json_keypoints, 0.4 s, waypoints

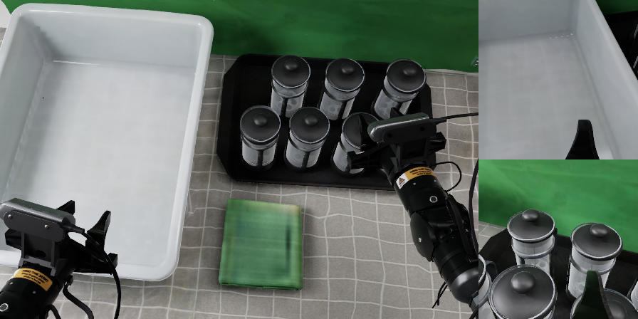R 451 -164 247, 90 26 -35, 29 -96 5, 46. L 244 250 289, 84 -16 -51, -20 -98 -1, 46. Camera 14 21 1014, 42 3 -91, 8 -100 0
{"right": {"points": [342.7, -195.1, 289.2, 441.2, -132.8, 245.6, 460.3, -196.1, 248.6]}, "left": {"points": [142.7, 269.7, 351.1, 237.3, 217.5, 289.2, 250.2, 282.5, 289.6]}}

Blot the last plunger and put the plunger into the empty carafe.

{"right": {"points": [316.7, -233.6, 311.2, 419.7, -180.7, 265.5, 433.1, -246.1, 268.7]}, "left": {"points": [142.8, 269.7, 351.2, 237.4, 217.3, 289.4, 250.3, 282.9, 289.7]}}
